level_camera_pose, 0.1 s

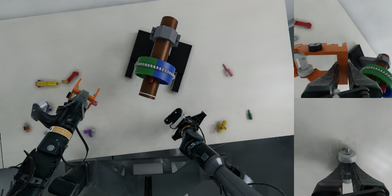R 173 672 -85, 19 96 20, 69 -28 67, 14. L -214 485 18, 13 67 73, 57 -65 50, 18. Camera 696, -1 100 2, 100 1 0
R543668229519596520569472567014 L447621255513567573557435550018

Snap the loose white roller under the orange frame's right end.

R543668229519596520569473567000 L448623258518558579570436531000
